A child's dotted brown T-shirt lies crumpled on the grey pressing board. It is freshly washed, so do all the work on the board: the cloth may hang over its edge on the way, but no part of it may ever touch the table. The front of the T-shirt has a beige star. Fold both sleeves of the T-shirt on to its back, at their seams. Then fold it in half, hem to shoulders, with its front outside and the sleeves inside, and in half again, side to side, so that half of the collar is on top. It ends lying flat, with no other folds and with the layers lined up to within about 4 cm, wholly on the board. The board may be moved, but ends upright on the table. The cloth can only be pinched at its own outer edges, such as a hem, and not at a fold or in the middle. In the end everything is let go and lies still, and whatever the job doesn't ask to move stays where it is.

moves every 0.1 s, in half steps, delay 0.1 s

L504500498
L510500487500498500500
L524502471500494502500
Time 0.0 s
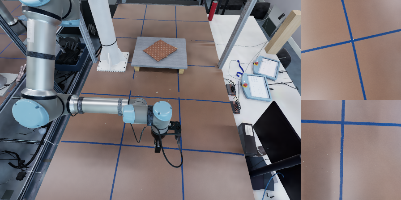C555 R509706318495600493496493400087 L546692731510600501472503404088

L540504448502490502500
L555506424502486504500
L570508400504482503500
L580510373504478503500
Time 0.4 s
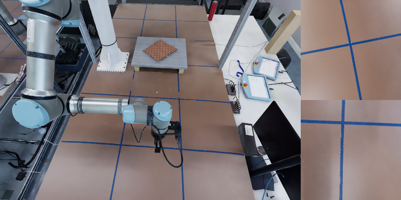C555 R509706318495600493496493400087 L550693725509600501475504403088

L587514346504474503500
L591518317504470503500
L590522291504468503500
L586526263504464501500
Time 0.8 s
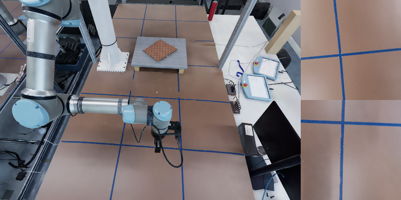C555 R509706318495600493496493400087 L559694711507600504484505401088

L562520312504472501500
L556522293504470499500
L545524270502468500500
L536528233502464500500
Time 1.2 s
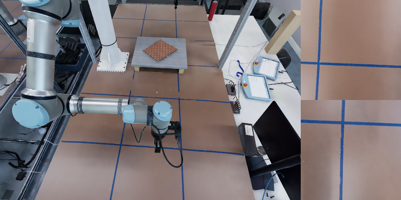C555 R509706318495600493496493400087 L569697683506600507499507400088

L524522281500472500500
L511524259500470500500
L496524238500468500500
L493518289500474500500
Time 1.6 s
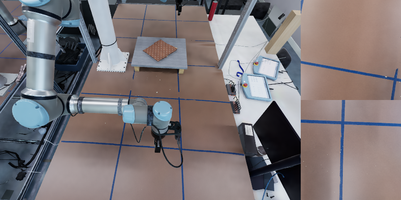C555 R509706318495600493496493400087 L573700654505600508512507401088

L479518261498470498500
L460516239498466498500
L464512289498472498500
L447510263498470498500
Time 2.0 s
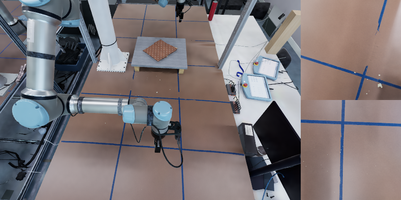C555 R509706318495600493496493400087 L571702625504600508524507403088

L429506249496468499500
L439504298496474501500
L421500280494470501500
L406494270494468501500
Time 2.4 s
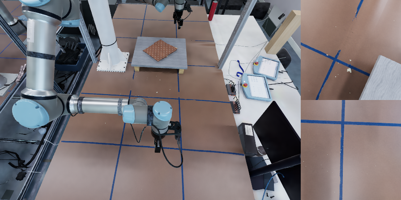C555 R509706318495600493496493400087 L564703597504600507536505407088

L387488252494466501500
L408488304494472501500
L398484306494472501500
L393480314494472501500
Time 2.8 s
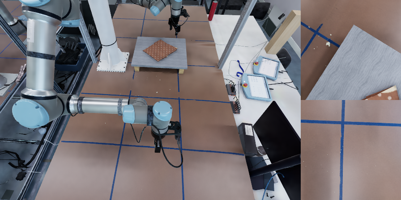C555 R509706318495600493496493400087 L553702570503600505548503412088

L385476311494472503500
L382472318492472503500
L386470335492474503500
L397472360494476503500
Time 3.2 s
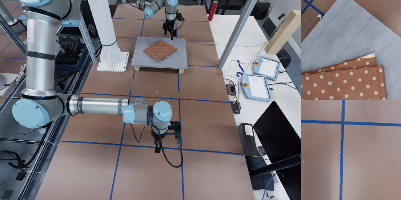C555 R509706318495600493496493400087 L540700548501600503558501418088

L415476390494482503500
L437480421496486502500
L459488449498492500500
L476492471
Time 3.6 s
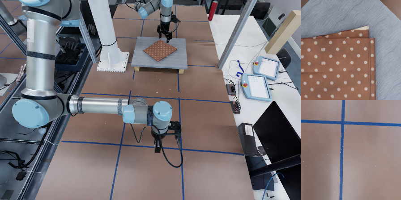C555 R509706318495600493496493400087 L529697534500600500564500424088

L488496483
L495498491
L497498494
hold
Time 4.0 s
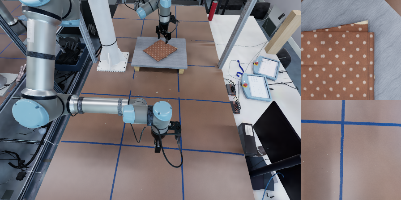C555 R509706318495600493496493400087 L527696532500600500565500424088

hold
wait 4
L507512495
L525538479
L549574457
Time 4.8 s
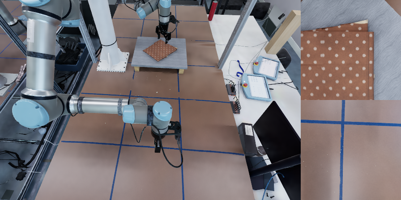C555 R509706318495600493496493400087 L527697531500600500566500424088

L567604443
L575618440
L564606449
L546576466
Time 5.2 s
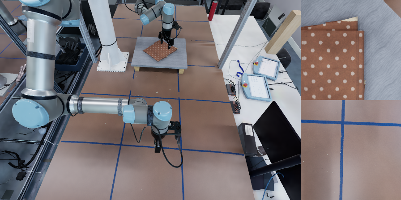C555 R509706318495600493496493400087 L534707525500600500566500424088

L527546478
L515524488
L507512495
L504506498
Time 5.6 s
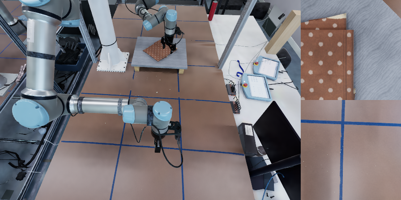C555 R509706318495600493496493400087 L539714522500600500566500424088

hold
hold
hold
hold
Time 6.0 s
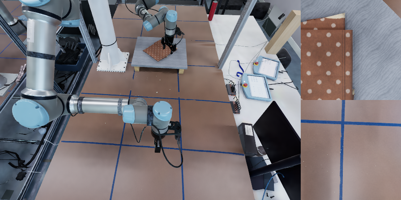C555 R509706318495600493496493400087 L539715522500600500565500424088

hold
L501502504502500500460
L503506508502500498460
L503510510504500498460
L506514513
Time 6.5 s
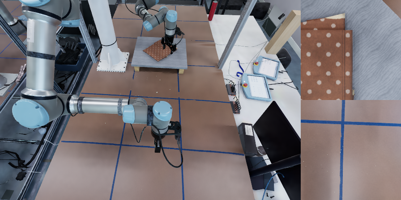C555 R509706318495600493496493400087 L539715522501600500565500424081

L506516515505500495460
L506518517505500495472
L506516515503500496484
L506516515503500496484
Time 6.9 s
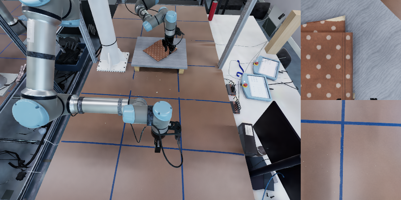C555 R509706318495600493496493400087 L540716523502600502565500424042

L504514514504500498495
L504514514
L504510512
L503512510
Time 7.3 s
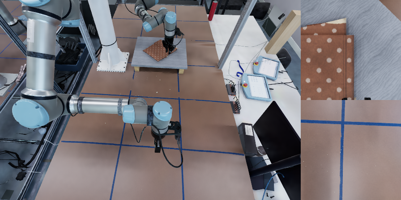C555 R509706318495600493496493400087 L540718524504600503565500424031

L501512508
L501514506
L501514506
L501514506
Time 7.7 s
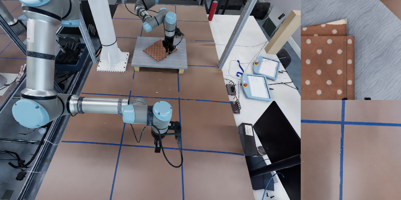C555 R509706318495600493496493400087 L541719524504600503565500424031

L501512506
L501512506
L501512504
L501510504
